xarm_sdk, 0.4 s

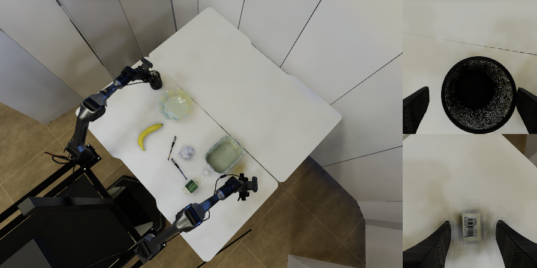R 578 -429 22, 34 -32 -89, -65 -76 3, 50. L 582 433 105, 50 11 -86, 21 -98 0, 100. Camera 332 -308 1364, 18 20 -96, 76 -65 1
right.set_servo_cartesian([577.7, -429.3, 22.5, 178.2, -27.4, -39.4])
right.set_gripper_position(429)
left.set_servo_cartesian([581.7, 433.3, 104.5, -179.9, -31.1, 12.3])
left.set_gripper_position(850)

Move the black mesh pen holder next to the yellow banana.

right.set_servo_cartesian([584.8, -432.2, 12.2, 179.3, -27.6, -39.5])
right.set_gripper_position(377)
left.set_servo_cartesian([598.2, 432.4, 90.2, -179.7, -32.3, 11.7])
left.set_gripper_position(811)
